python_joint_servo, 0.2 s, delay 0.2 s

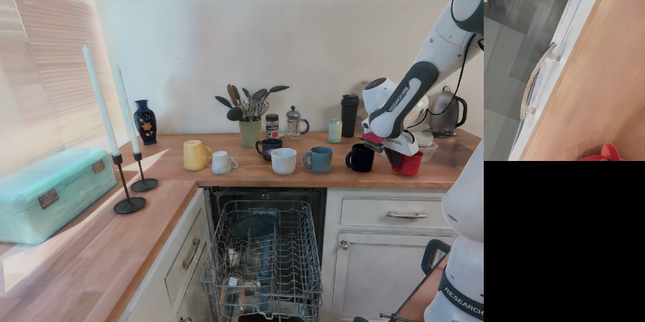R joints -12 -2 -30 -139 -41 141 -34, 338 -387 50, -15 -39 -91, 94 -35 0, 5. Camera -39 591 473, 75 -54 -39, -61 -79 -6
arm.servo_j([-0.213, -0.036, -0.522, -2.433, -0.720, 2.462, -0.585])
arm.gripper.move(0.005)

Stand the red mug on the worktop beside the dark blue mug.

arm.servo_j([-0.216, -0.028, -0.521, -2.445, -0.733, 2.486, -0.569])
arm.gripper.move(0.000)
